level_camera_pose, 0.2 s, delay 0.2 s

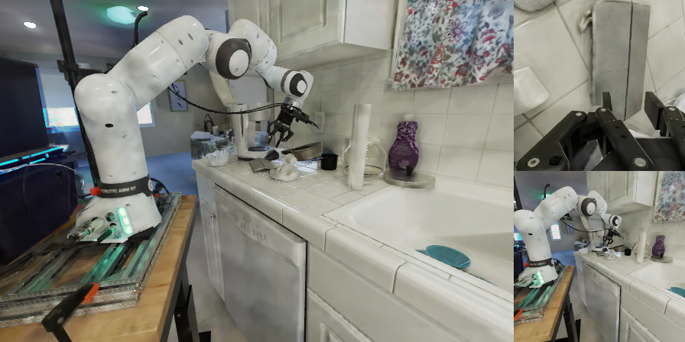R 70 178 1080, -47 88 -6, -87 -47 -13, 40. Camera 289, -1 28 96, 100 5 0
R518544520453588494413453487040

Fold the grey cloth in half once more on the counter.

R517545519453588493413452487039
